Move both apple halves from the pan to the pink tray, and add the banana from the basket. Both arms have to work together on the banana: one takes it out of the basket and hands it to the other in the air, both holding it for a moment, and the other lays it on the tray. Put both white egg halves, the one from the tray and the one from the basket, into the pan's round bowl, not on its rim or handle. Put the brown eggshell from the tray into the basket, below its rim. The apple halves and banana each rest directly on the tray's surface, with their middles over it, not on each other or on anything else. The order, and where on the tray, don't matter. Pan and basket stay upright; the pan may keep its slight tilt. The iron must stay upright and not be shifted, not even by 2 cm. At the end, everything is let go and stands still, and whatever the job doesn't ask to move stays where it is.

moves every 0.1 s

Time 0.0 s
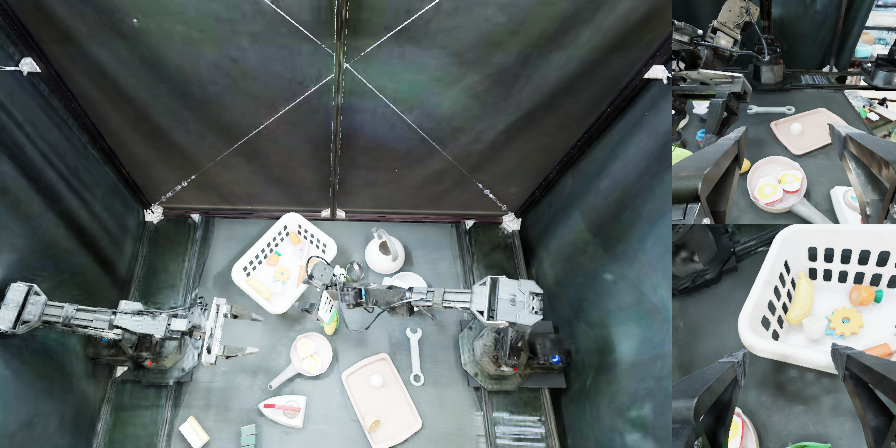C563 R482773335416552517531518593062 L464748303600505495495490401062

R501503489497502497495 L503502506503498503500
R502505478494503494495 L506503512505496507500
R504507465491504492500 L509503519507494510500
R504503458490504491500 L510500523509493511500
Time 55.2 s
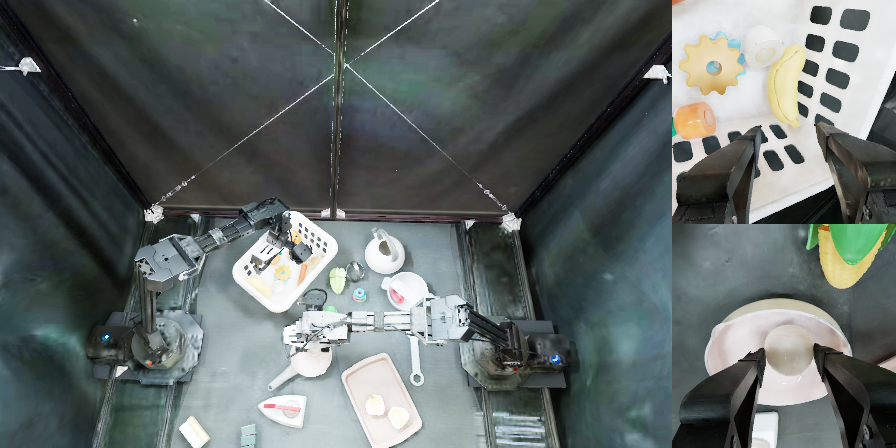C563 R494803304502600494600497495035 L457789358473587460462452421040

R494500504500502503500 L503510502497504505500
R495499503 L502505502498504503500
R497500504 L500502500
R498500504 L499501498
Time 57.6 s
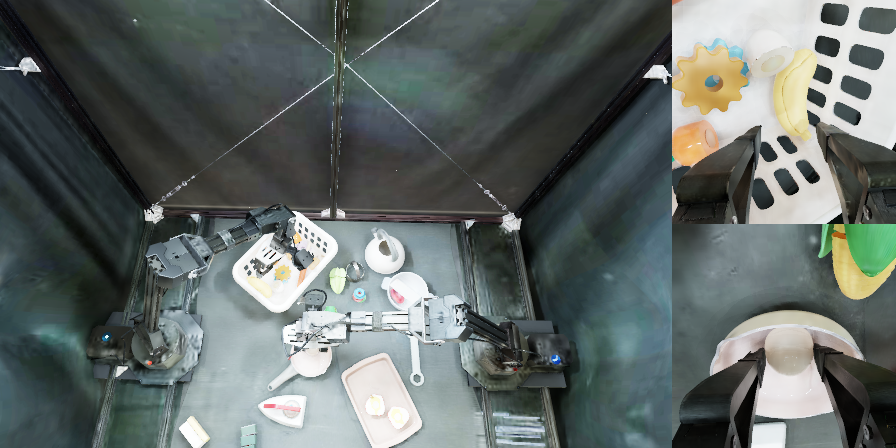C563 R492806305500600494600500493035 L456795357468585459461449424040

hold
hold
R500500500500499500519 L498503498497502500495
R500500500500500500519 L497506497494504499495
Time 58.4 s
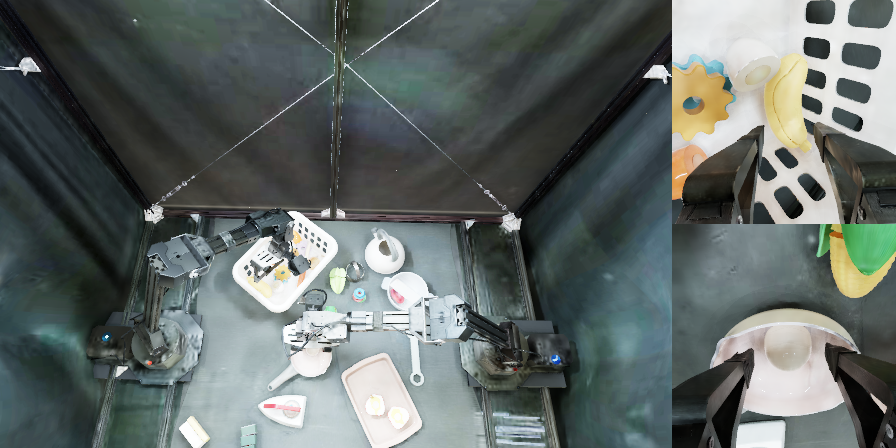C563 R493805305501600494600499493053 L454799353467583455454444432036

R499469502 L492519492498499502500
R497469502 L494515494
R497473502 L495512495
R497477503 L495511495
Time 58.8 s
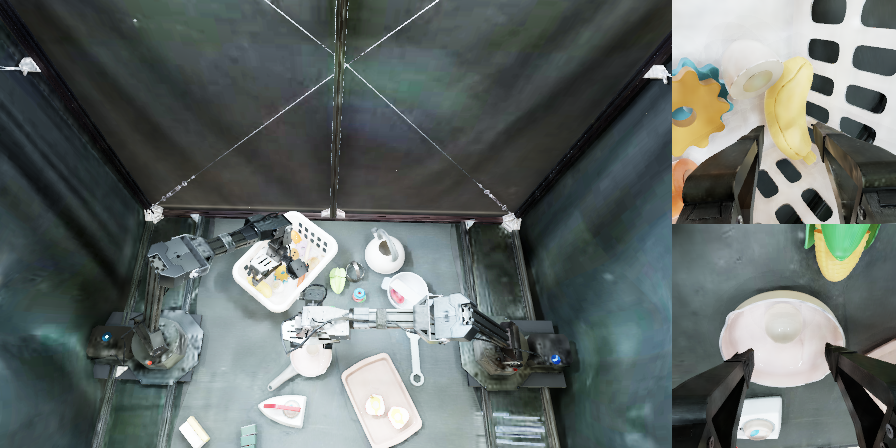C563 R493796305501600494600499493053 L453803352467583455454444431036

R497481502 L496510496
R497484502 L497508497
R497487501 L497507497
R497488501 L497507497
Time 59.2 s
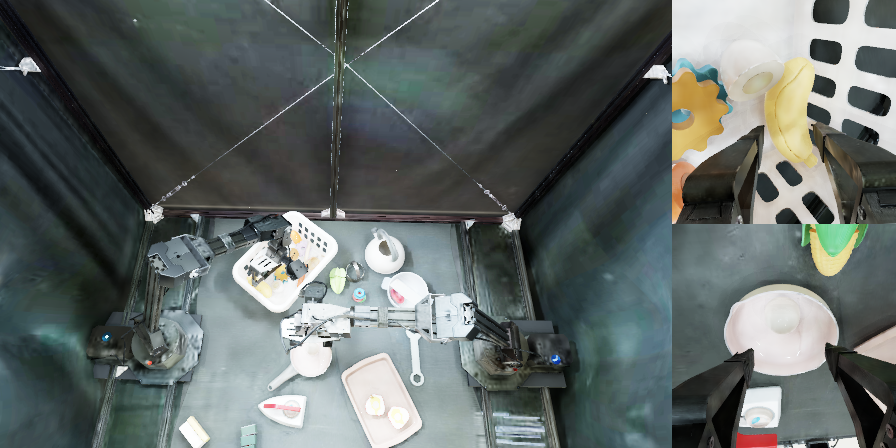C563 R493791305501600494600499493053 L452803352467583454454444431036

R497488501 L497506497
R497488501 L497505498
R497489501 L498504498
R497493502 L499502499
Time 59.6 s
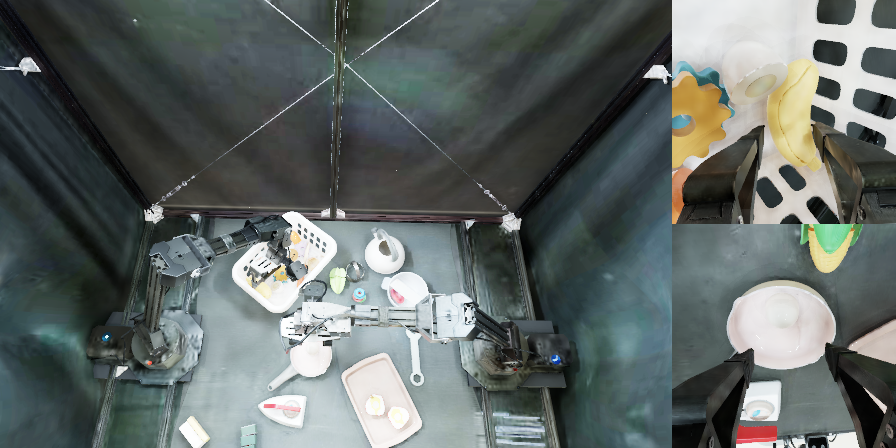C563 R493789305501600494600499494053 L452804351466582453455443432036

R498496501
R498496502
R498496501
R498498501
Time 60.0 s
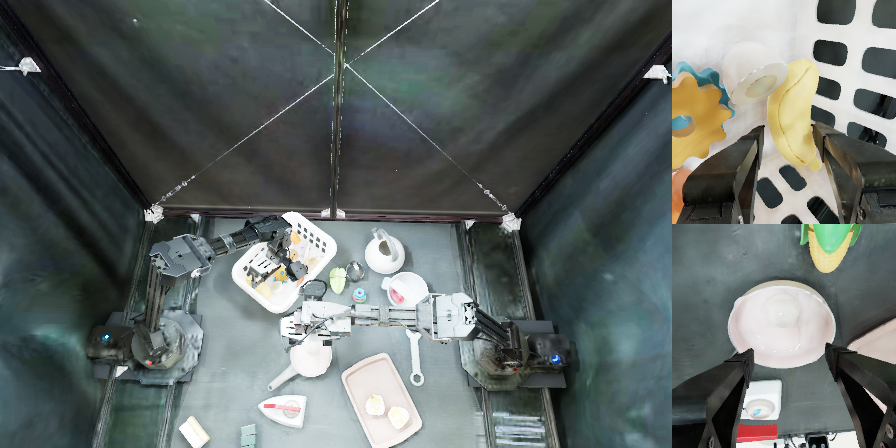C563 R493788306501600494600499493053 L452804351466582453455442432036

R497497500
R498498500
hold
hold
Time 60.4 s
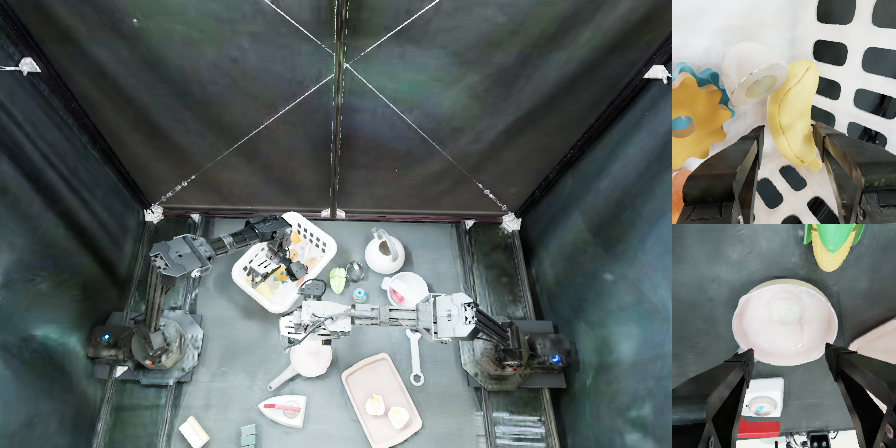C563 R492787306500600494600500493053 L452804351466581453455442432036

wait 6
R501502499
L500501500500500500494
L500501500500500500494
L500501500500500499488
R501502499 L500501501500500499488
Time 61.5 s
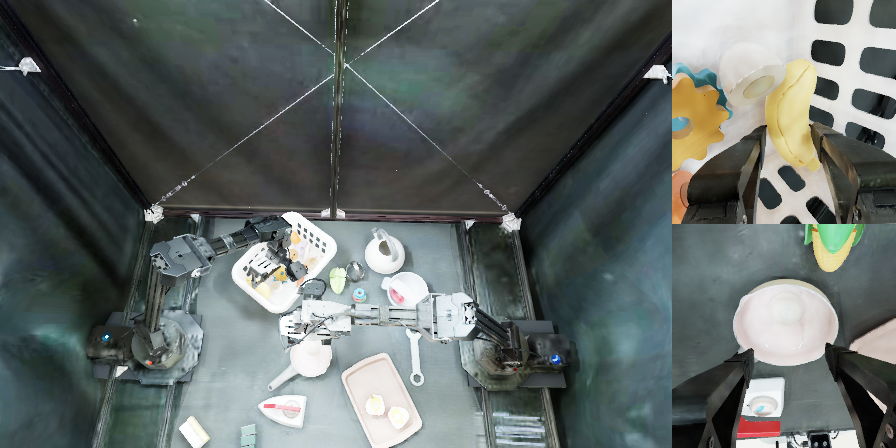C563 R492787306499600494600500493053 L452804351466581452455441432032

R501502500 L500501501500500500488
R501502499 L501500501501500499494
R501502499 L500501501500500500494
L500501500500500500494
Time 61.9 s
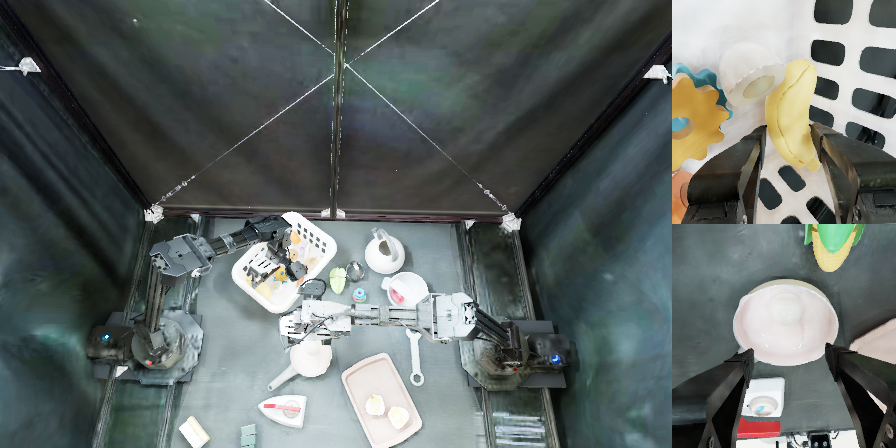C563 R492787306500600494600500493053 L452804351466581452455441433032

L500501501500500500504
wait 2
R504497498500498504495 L500487501
R508493498500496507495 L501474500
R509483497499494512500 L504461498502500498500
R509479497498494514500 L509451499505499495500
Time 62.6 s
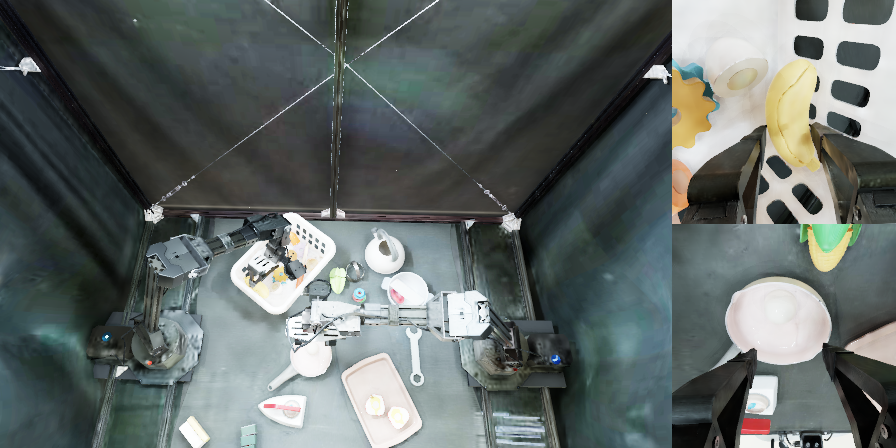C563 R495787305492599493600507497048 L451799350465580451456440433032

R510480497498494514500 L511449498506499494500
R510482497499494514500 L516451493507500492500
R511482498499494514500 L520453489509501490500
R510482498498494514500 L522453486510501489500
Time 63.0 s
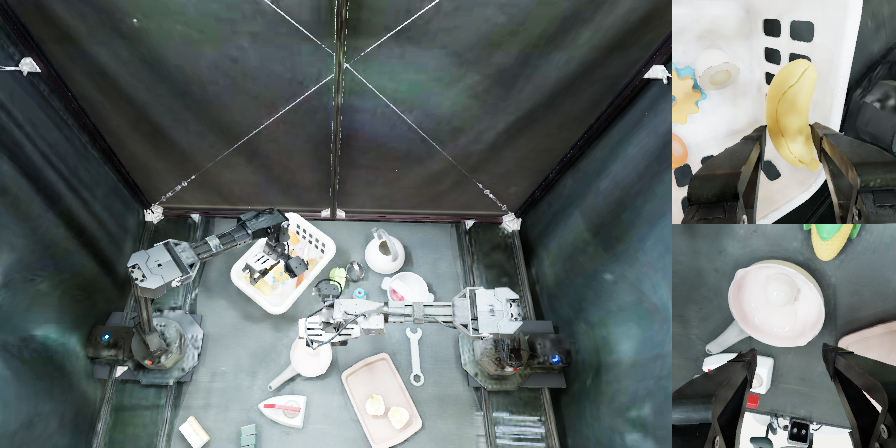C563 R499781303478597489597523504048 L455785347470585457453447429032

R506487500499496509500 L516466490507501492500
R507487500499496510500 L519470487508500490500
R510485498499494513500 L523470484511499487500
R509483498499494513500 L524471482511500487500
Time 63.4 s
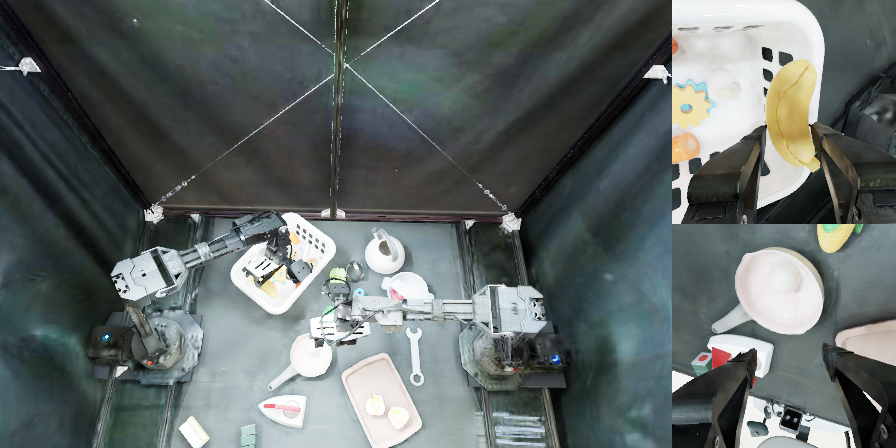C563 R502777302466593486593535510048 L461777342479591465448460425032

R511483498498494514500 L526475477512501486500
R513483497498493515500 L527480474513500485500
R510485499499495513500 L521484480511500488500
R510485499499495513500 L522486478511500487500
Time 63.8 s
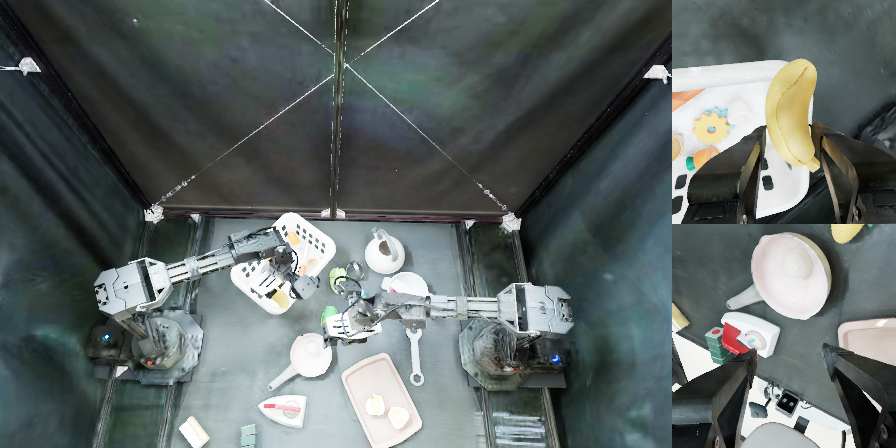C563 R506772301453586481585550516048 L469772335492597478442477421032

R512484497498493515500 L526488477513500485500
R509487498498495512500 L521489481510500488500
R510487499498496513500 L522489478510501487500
R512486497498493515500 L525491478512499486500
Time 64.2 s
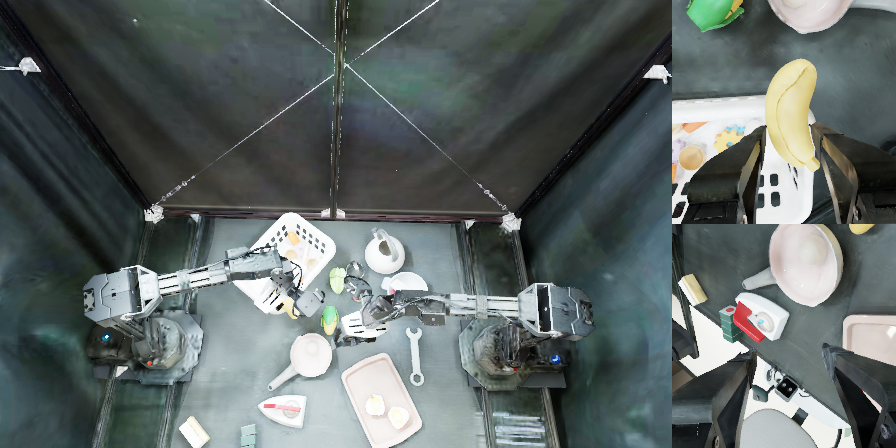C563 R511767300441577475574564522048 L476771328505599490441495419032

R509488498498495512500 L521490482510500488500
R508488499497497511500 L523491477510501487500
R510488497498495512500 L526490477512500485500
R508491498498496510500 L520490482509500488500
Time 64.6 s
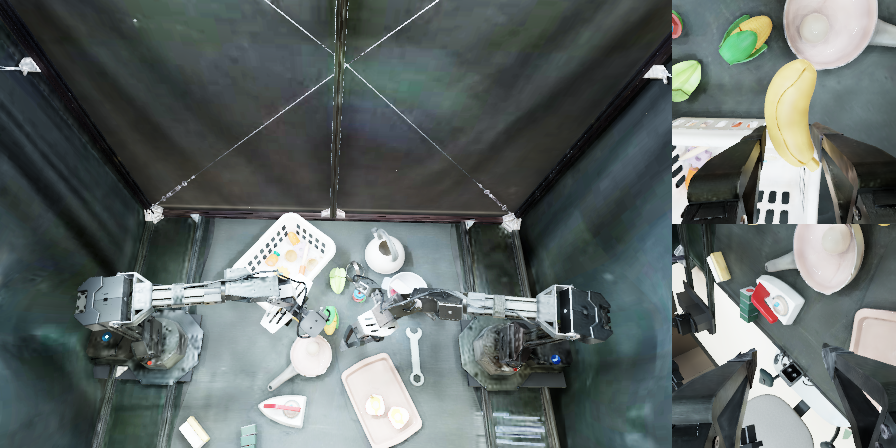C563 R514762298433568469563574525048 L483771322517599502441512420032

R505493500498498507500 L522489478510501487500
R505495500498498506500 L526489478512499485500
R503497500499498505500 L522489481509500487500
L523489478510502487500
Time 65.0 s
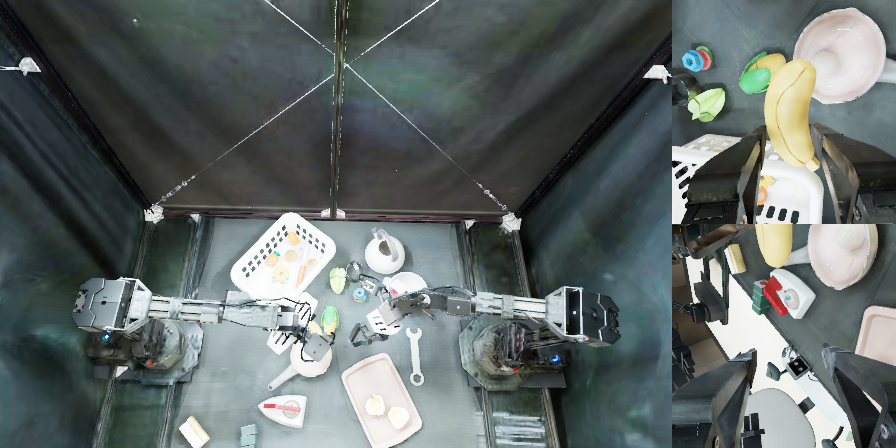C563 R517759298428561465555580525048 L491770313531594514443530423032

R499502501 L523490481511500486500
R498502501 L521491482509500488500
R498502501 L519493481508502489500
R498503501 L518494485507501491500
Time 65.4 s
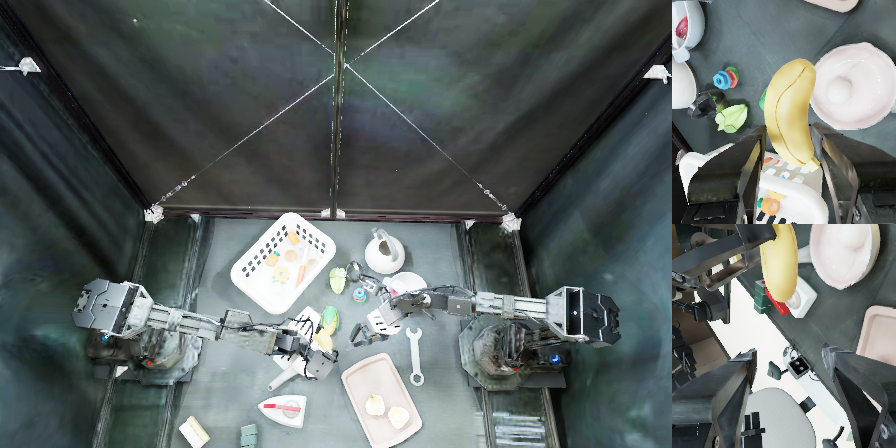C563 R517759298428560465555580525048 L497768307542587524448545428032

R498503502 L517494488507500491500
R499502501 L514494488505500492500
L513493490504500493500
L509493493502500495500
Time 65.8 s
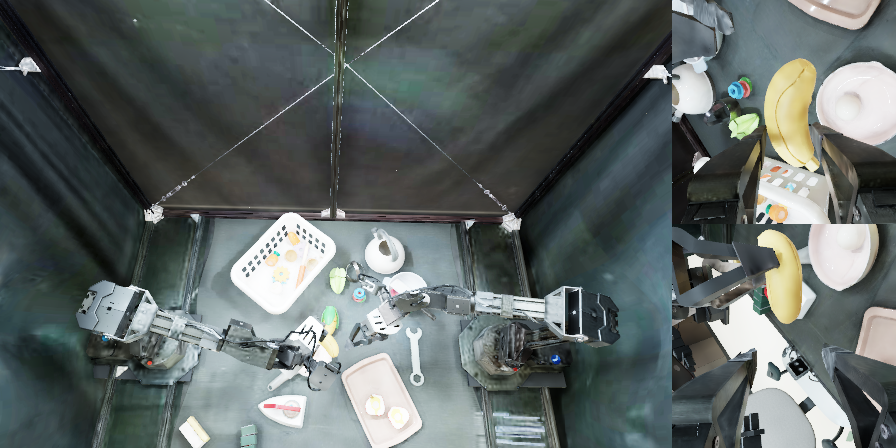C563 R517760298428560465555580525048 L501768304547583530451553431032

L508493494502500496500
L509492494502500495500
L511492492502500494500
L512491492502500493500
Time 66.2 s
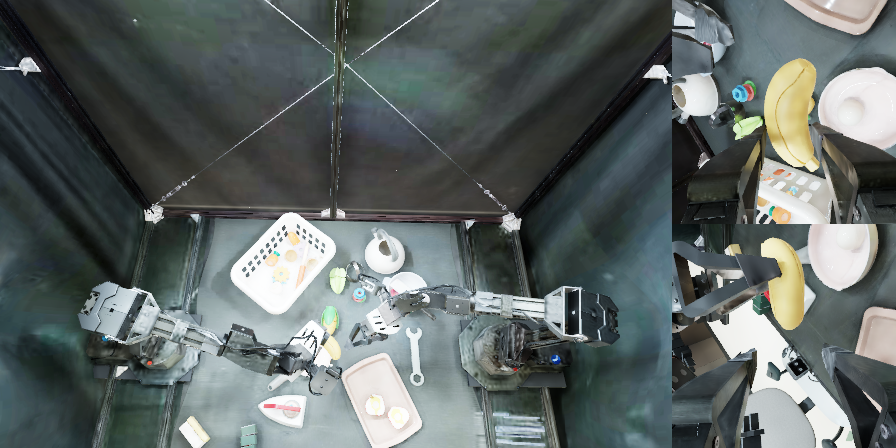C563 R517760298428560465555580525048 L502768302549581532452556433032

L511490492502500494500
L508490495501500495500
L507491496500499496500
L506491497499499496500
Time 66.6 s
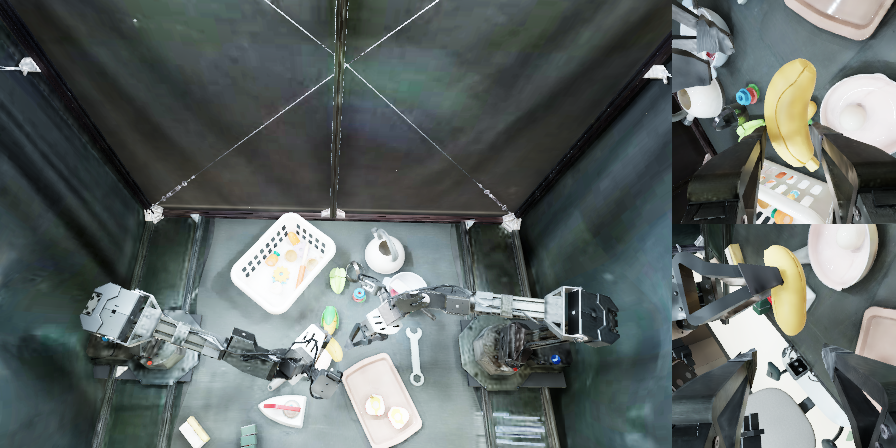C563 R517760298428560465555580525048 L503769301551579533452558434032

L506490498499499496500
L506490497499500496500
L506489497499500496500
L505491497499500497500
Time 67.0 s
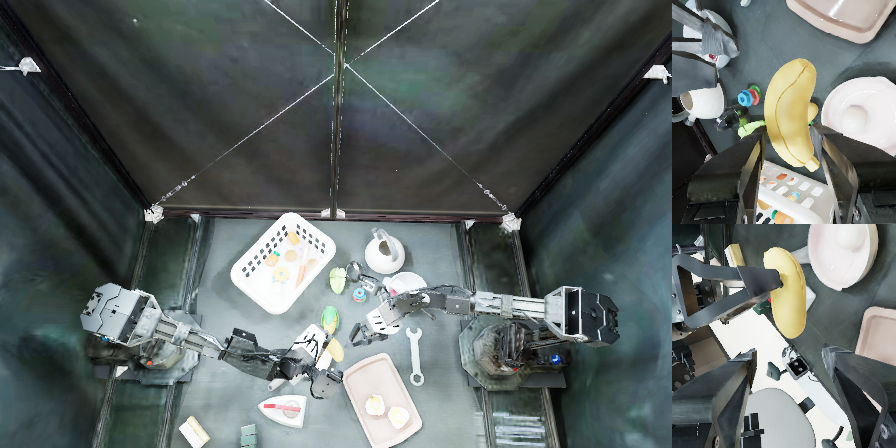C563 R517760298428560465555580525048 L504768301552579533453559434032

L503493498
L502496499
L501497500
L501496500
